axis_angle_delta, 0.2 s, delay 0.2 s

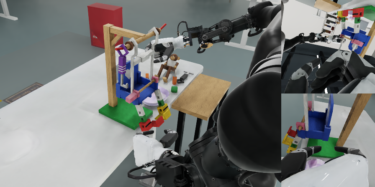R 499 -130 203, 11 88 -46, 98 -3 18, 28, tips -3 105 203, -6 156 209, -16 119 142, -33 122 143, -50 129 144. L 242 251 209, 28 -96 -5, 91 28 -30, 30, tips 40 105 199, 44 159 203, 41 120 137, 59 124 134, 77 131 132. Camera -9 727 686, 46 -70 -55, -83 -55 1

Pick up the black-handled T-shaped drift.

right position: -1.7 -11.1 -3.5; rotation: -0.94 0.11 -0.31 15.3; gripper: 3.6; thumb: 0.0 0.0 0.0; index: 0.0 0.0 0.0; ring: 0.0 0.0 0.0
left position: 0.0 0.0 0.0; gripper: 3.6; thumb: 0.0 0.1 0.0; index: 0.0 -0.1 0.0
